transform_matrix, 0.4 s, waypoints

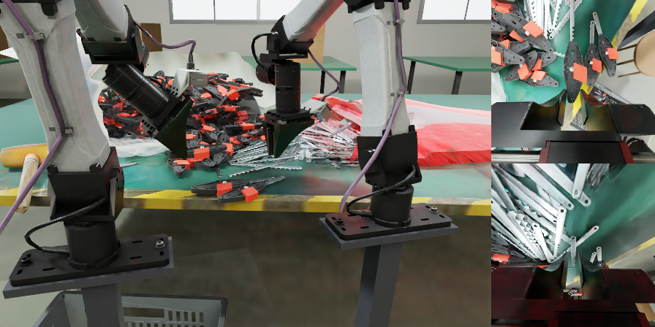R 304 -131 42, 0 -6 -100, -97 -26 1, 21. L 241 93 84, 17 -68 -71, -97 -26 1, 29. Camera -462 124 316, 91 -22 -36, -23 -97 0
right matrix: 0.258 -0.966 0.001 0.304 -0.965 -0.257 -0.058 -0.131 0.056 0.014 -0.998 0.042; gripper: 0.021
left matrix: 0.191 -0.967 0.170 0.241 -0.687 -0.255 -0.681 0.093 0.701 0.014 -0.713 0.084; gripper: 0.029

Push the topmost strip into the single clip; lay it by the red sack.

right matrix: 0.258 -0.966 0.002 0.305 -0.964 -0.257 -0.068 -0.133 0.066 0.015 -0.998 0.021; gripper: 0.022
left matrix: 0.191 -0.967 0.169 0.241 -0.687 -0.255 -0.681 0.093 0.701 0.014 -0.713 0.084; gripper: 0.000
